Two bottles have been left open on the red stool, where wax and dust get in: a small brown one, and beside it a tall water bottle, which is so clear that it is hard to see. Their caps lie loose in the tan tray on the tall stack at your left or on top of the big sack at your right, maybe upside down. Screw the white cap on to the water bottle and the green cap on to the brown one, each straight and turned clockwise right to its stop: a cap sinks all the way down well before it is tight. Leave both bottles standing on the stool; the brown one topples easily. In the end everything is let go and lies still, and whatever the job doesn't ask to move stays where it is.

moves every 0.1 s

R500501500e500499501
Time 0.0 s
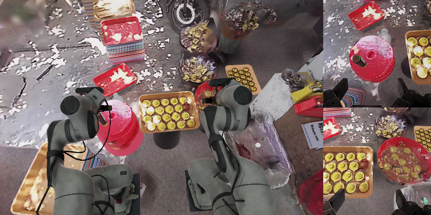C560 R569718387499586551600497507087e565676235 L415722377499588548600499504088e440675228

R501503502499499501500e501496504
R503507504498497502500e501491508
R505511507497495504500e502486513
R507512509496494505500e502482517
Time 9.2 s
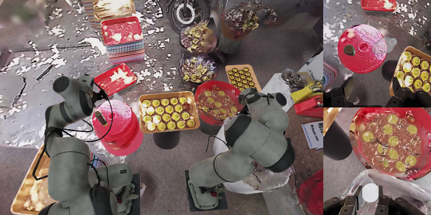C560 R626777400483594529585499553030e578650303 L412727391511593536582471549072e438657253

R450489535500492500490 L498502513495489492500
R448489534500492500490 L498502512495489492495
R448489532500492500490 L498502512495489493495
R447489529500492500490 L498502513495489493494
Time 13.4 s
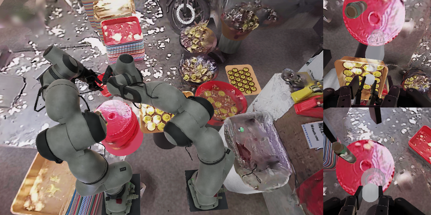C560 R425750424466593511520496598030e525664329 L405735424541591510476500597053e424651310

R481506503
R492516503
R500517502
R499510501
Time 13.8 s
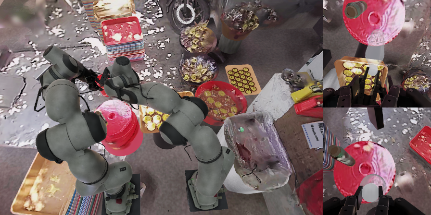C560 R421756425467594511520496598030e521668332 L405735424541591510476500597053e424651310

R499503500
R500503500
R500503500
hold
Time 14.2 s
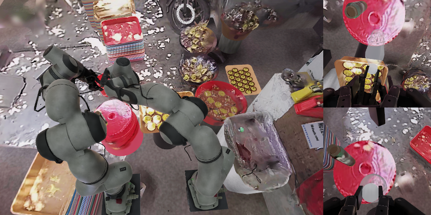C560 R421757425466594511520496598030e521668332 L405735424541591510476500597053e424651310

hold
hold
hold
R500499500500500501535
R500499500500500501535
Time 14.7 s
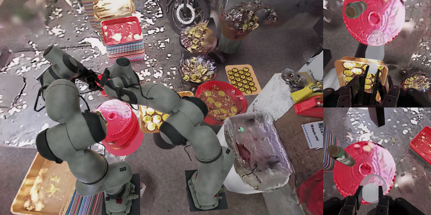C560 R421757425466593511520496598033e521668332 L405735424541591510476500597053e424651310

R500500500500500500535
R500500500500500500527
R502501500500498505521
R504502502500495511513
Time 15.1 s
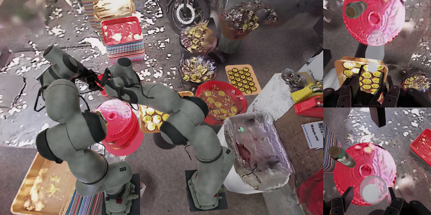C560 R421757425461592510517497598065e523667332 L405735424541591510476500597053e424651310

R508504502499492519509
R510505502499491523506
R510505502499489527510
R509505502500489528506
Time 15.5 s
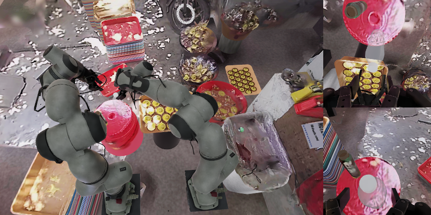C560 R425759426433575502504501600076e531665337 L405735424541591510476500597053e424651309

R508504502500488529510 L505501500499500504500
R508507503500488529505 L510503500499500508500
R508513504499489529508 L517505500499500513500
R506517504499489528500 L520507499499500515500
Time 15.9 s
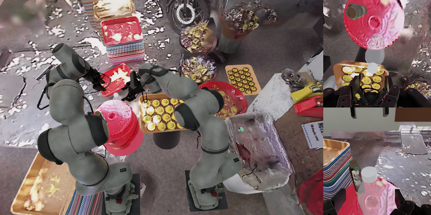C560 R429763427410542488487500599086e538671348 L410737424530595508476499597053e426650307

R500525503500490524500 L522509499498500518500
R496530503500492521500 L523509499498499519500
R481525500500495513500 L522513499498499518500
R472517497500497507500 L519517499498499517500
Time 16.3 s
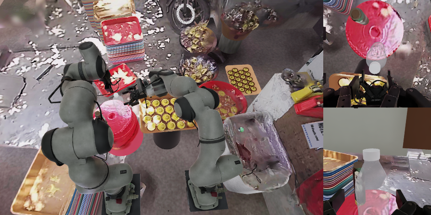C560 R426775426404518478477497597088e539686362 L420741424505600505476497597053e430649304

R471506497 L510521501499500510500
R475505496 L504522502500500504500
R486505499 L495517501
R491503501 L497511500
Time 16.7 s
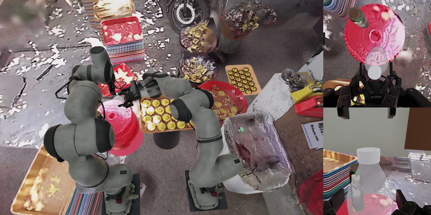C560 R418776424404517477476496597088e534690363 L422749424499600504476496597053e431650307

R496501502500501501460 L501503500
R498500501500501501460
R499501501500500500460
R499501501500500500460
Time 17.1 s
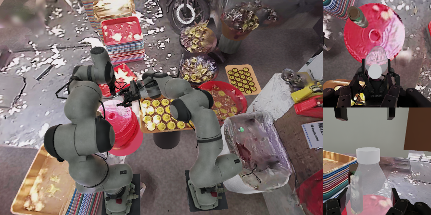C560 R417776424404517477476496597073e534690363 L422749424499600504476496597053e431650307

R499501501500500500460
R499501501500500500460
R500501501500500500460
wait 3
L500505501
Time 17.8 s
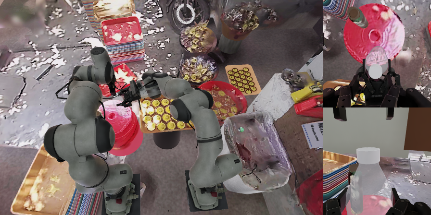C560 R417776424404516477476496597073e534690363 L422749424498600504476496597053e431650307

L499509501
L499516502
L499519503
L499518503
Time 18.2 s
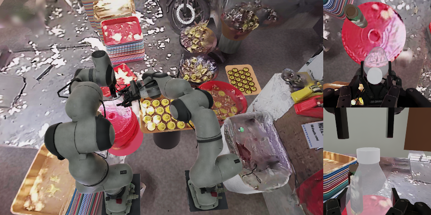C560 R417776424404516477476496597073e534690363 L421756425498600504476496597053e431650309

L499515502
L500509501
L500507501
L500503501500500500460
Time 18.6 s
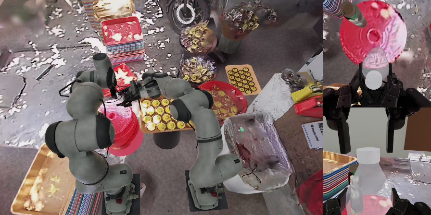C560 R417776424404516477476496597073e534690363 L421759425498600504476496597051e430651310

L500502501500500500460
L500500501500500500460
L500500501500500500460
L500501500500500500469
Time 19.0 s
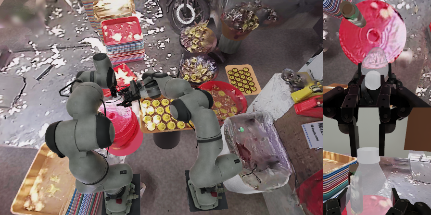C560 R417776424404516477476496597073e534690363 L421759425498600504476495597030e430651310

L500501500500500500470
L500501500500500500470
L500500500
L500499500
L500502500
L500504500500502500490
L500504500500511501490
L500504500500519501490
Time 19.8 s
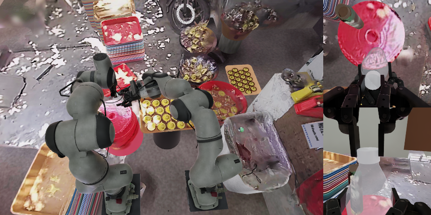C560 R417776424404516477476496597072e534690363 L421759425498600505488495599030e430651310

L500504500499525501490
L500504500499530501490
L500504500499532501490
L500504500499533501490
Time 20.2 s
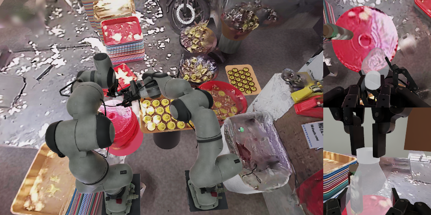C560 R417776424404516477476496597072e534690363 L421759425498600505532496595030e430651311

L500504500499533501490
L500500500500500500490
L500500500500500500490
L500500500500508501490
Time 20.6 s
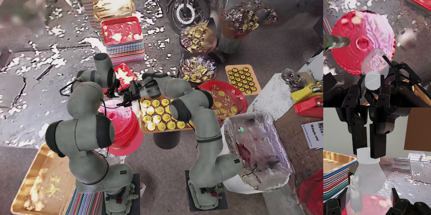C560 R417776425404516477476496597072e534690363 L421759425498600505547497588030e430651311

L500500500500504500490
L500502500500508500490
L500503500500516500490
L500503500500521500490
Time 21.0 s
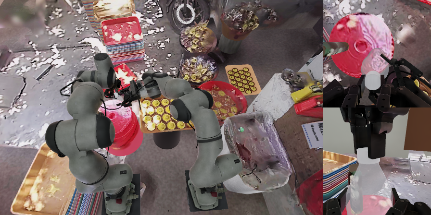C560 R417776425404516477476496597072e534690363 L421759426498600505561497579030e430651311

L500500500500500500490
L500500500500500500490
L500499500500505501490
L500499500500503500490
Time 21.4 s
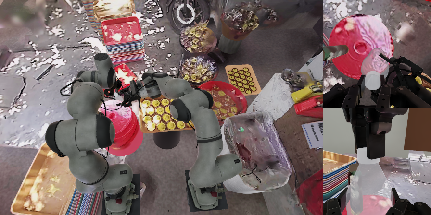C560 R417776425404516477476496597072e534690363 L421759426498600505564497577030e430651311

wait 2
L500498500
L500496500
L500496500
L500495500
L500495500
L500495500
L500495500
L500495500
L501496500
R500502499 L501496499
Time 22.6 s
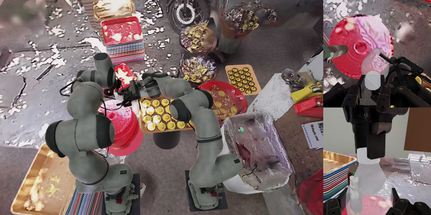C560 R417776425404516477476495597072e534690363 L421759426498600505564497577030e430651311

R501503499 L501497499
R501503500 L501498500
R501504500
R501505500 L501501500
R501505500 L501503500
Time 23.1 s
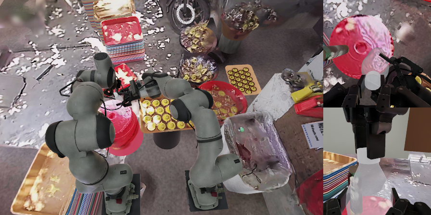C560 R416775425404516477476495597072e534690363 L421759425498600505564497577030e431651310

R501505500500501499515 L501503500500500500520
R501504500500501499515 L501503500500500500520
R501503500500501499515 L501502501500500500520
R500499498499500500511 L500504500500500500513
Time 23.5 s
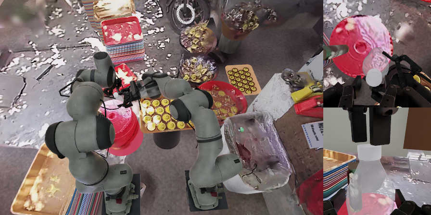C560 R417777425404517478477495597086e534690363 L421757425498600506564497577048e431651310

R500496499 L499509500
R500497499 L499506501
R500498499
hold
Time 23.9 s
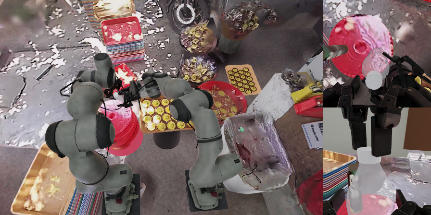C560 R417777425404517478477496597087e534690363 L421759426498600506564497577050e431651310

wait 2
R509497502 L499498500
R518495504 L500494500
R532491507 L500488499
R538490508 L500485498
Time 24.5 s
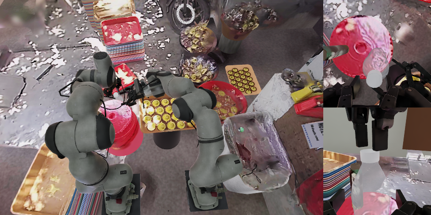C560 R426774427404517478477496597087e538687362 L421756426498600506564497577050e431650309

R544490508 L501484499
R545491508500500499500 L501484499
R550494509499503496500 L500484499
R553497510498505494500 L499483497499500499500
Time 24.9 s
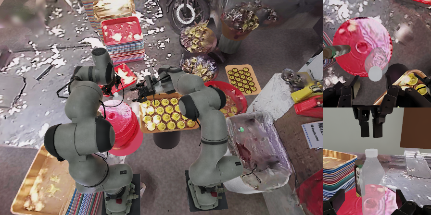C560 R446771432404520481481498598087e546680360 L421749425498600506564497577050e431650307

R557500509497506492500 L495486496498498498500
R559503509497507491500 L491489495498496497500
R561504508497508490500 L487494494498495497500
R561504506497509490500 L487497493497495497500
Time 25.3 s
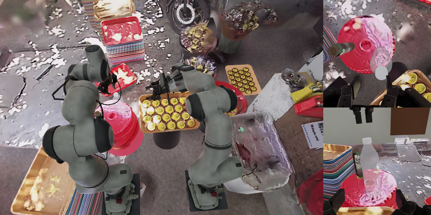C560 R471772437405532492493504600087e553672354 L417746423501600503559497581050e430650306

R561504504496509490500 L487500492497495496500
R561505503496509490500 L487502494497495496500
R562505501496509490500 L486504494498495496500
R561504500496510490500 L487503494498495497500
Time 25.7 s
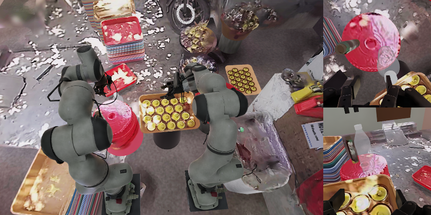C560 R497773438410544503508510599087e558665346 L411747420506600500552497585050e429650307

R562504497496510491500 L487502494498495497500
R561504496496510491500 L487502494497495496500
R562504493496510491500 L487503494497494496505
R561503492496510491500 L487503495497495496505
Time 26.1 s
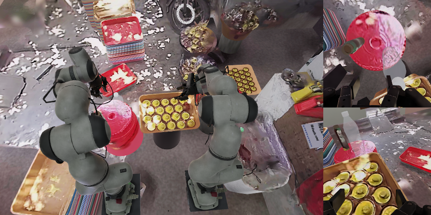C560 R524774437418556514526514596087e563659339 L405748417511599497545498589053e427650308

R561502490496510491500 L488503494498495496505
R561503490496510491500 L487502494498495496500
R561503487495510491500 L486503494498495496500
R560503485495510491500 L487502495498495496500
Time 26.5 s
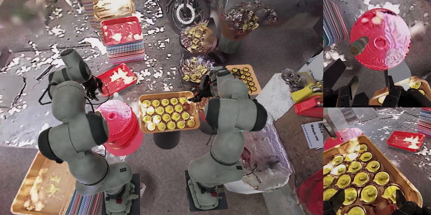C560 R550775433428566522542516589087e567655331 L399749415516599495537498593056e425651309

R560502483495511491500 L487503495498495496500
R559502482496511492500 L487503494499495496500
R559502479496511492500 L487502494499495496500
R559501478495511491500 L487502494498495496500
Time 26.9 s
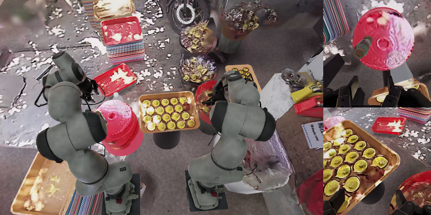C560 R576776425441575529559515579087e570653323 L393750412522597495529499596056e423651310

R558501476495511491500 L487503494498495496500
R557500476495511492500 L487503495499495496500
R557501473495512492500 L487503494499495496500
R557500472495512491500 L487502494499495496500
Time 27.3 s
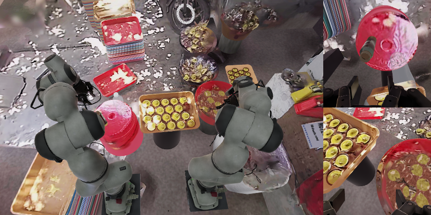C560 R600776414456583533574513566087e573651315 L388752409527596495521499598056e421652311

R554499470496512491500 L486503495499496495500
R554499468495512492500 L487503495499496495500
R554499466495512492500 L486503494499495496500
R553498466495512492500 L487502495499495496500
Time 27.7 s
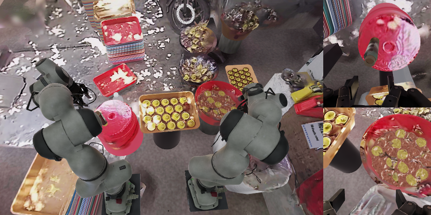C560 R623775401472589535586508550087e574649307 L382753407533594496514499599056e419653313

R551500464495513491500 L487502495499495496500
R551502462495513491500 L487502495499495495500
R540519469496510493500 L487503495500496495500
R531536477497508495500 L487502494500496496500
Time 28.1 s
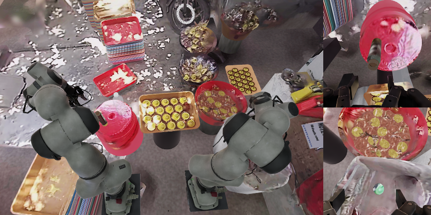C560 R641780386486593533594502534087e576650305 L376755404539592498507500600056e416654315

R516546492498504496500 L489502496499496497500
R507542502 L492501497499497497500
R500526507 L495500499500498498500
R504517503 L496500499500499498500
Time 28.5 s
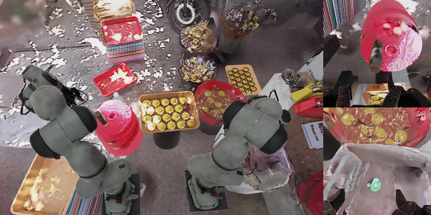C560 R643795385489594532595500532087e579653319 L372755403542591499502500600056e414655316

R503507502
R502502502
R502500501
R502500501
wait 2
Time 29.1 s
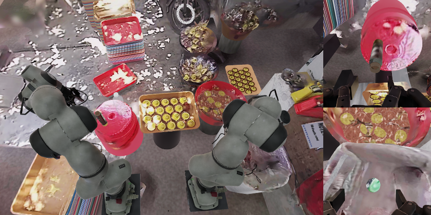C560 R644796385489594532595500532087e579653320 L372755403543590499502500600056e414655316

hold
hold
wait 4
R500507501500500501492
R499514502500500501492
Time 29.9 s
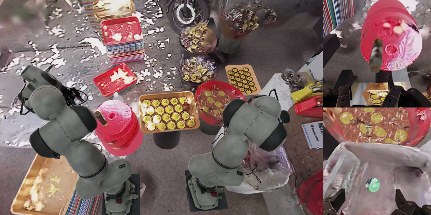C560 R644797386489594532595500532082e580654322 L372755403543590499503500600056e414655316

R498525504501500501479
R498529506502500500486
R499532505502500500478
R500533505501500500488
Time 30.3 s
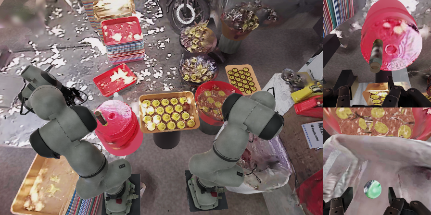C560 R643810387488594533595501532061e583659333 L372755403543590499503500600056e414655316

R500525504501500500491
R501518503
R501508502
R501505501
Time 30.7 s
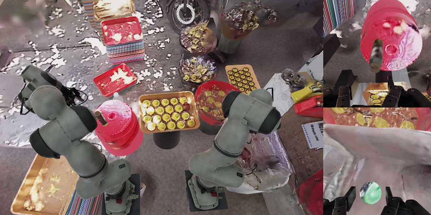C560 R643817387488594533595501532055e585664339 L372755403543590499503500600056e414655316

R500503501500500500460
R500501501500500500460
R501500501500500500460
R500499500500500500460
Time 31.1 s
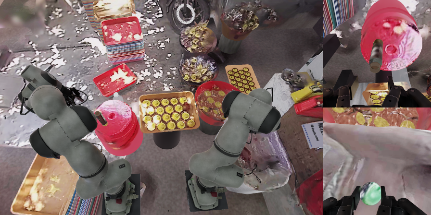C560 R643817388488594533595501533038e586664340 L372755403543590499503500600056e414655316

R500500500500500500462
R500499500500500500462
R500486500500500500462
R500473500
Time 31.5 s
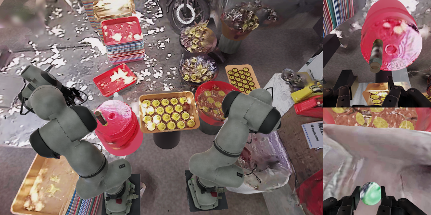C560 R644815388488594533595500533038e584662337 L372755403543590499503500600056e414655316

R498453500
R497445498
R490441503
R482442508499498501490
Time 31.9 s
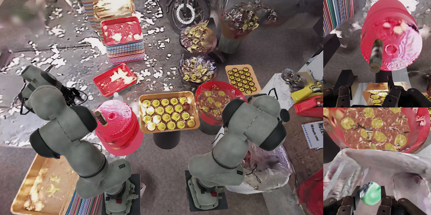C560 R642792390488593534594500533038e578653320 L372755403543590499503500600056e414655316

R466457520499494500490
R457470528499492500490
R450485533498492500490
R449488534498492500490
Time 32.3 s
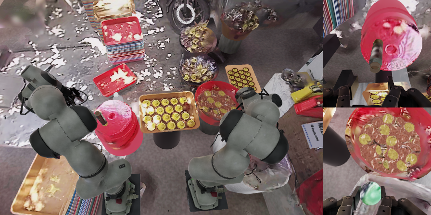C560 R624780402484594531590501544038e574649308 L372755403543590499503500600056e414655316

R448488532499491500490
R447488530499491500490
R446491527499492500490
R445492526499492500490
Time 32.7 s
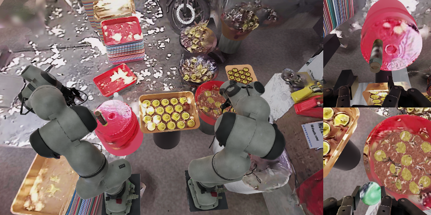C560 R601776414480594527583501555038e570649309 L372755403543590499503500600056e414655316

R444492524499492500490
R443491523499493500490
R442493520499493500490
R442494518500493500490
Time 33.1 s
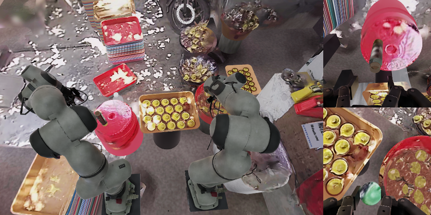C560 R576773423477594524576502565038e567649310 L372755403543590499503500600056e414655316

R441495516500493499490
R441494515500493499490
R440495513499493499490
R440495512499493500490
